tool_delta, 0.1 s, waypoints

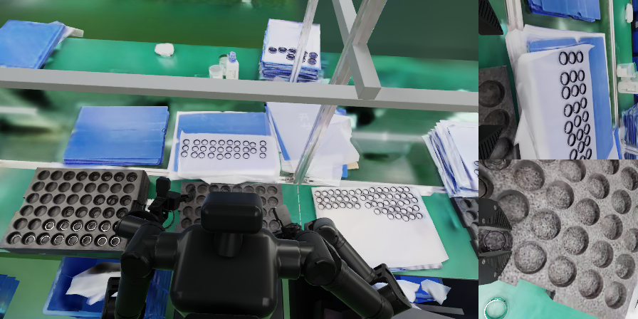R 182 1152 364, -21 92 32, 90 6 43, 28. L -232 1091 569, 15 60 78, 98 0 -20, 108. Camera 1212, 2 84 55, 100 -2 0

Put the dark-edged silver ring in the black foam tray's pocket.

R500500500500500502512
